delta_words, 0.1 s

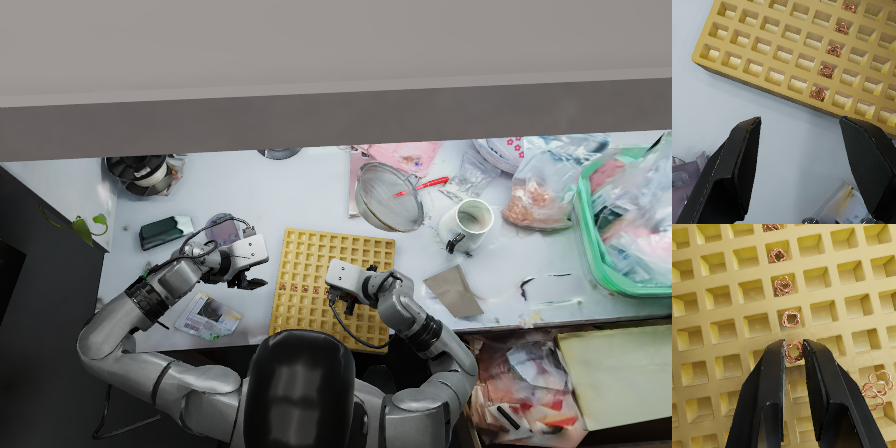R 20 967 250, -57 81 15, 28 2 96, 11. L -134 921 280, 57 81 14, 25 -1 -97, 49. Camera 1015, 1 92 38, 100 -1 0

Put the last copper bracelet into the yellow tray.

R down 2 tipaway 0 close 5 L right 0 tipaway 0 open 1
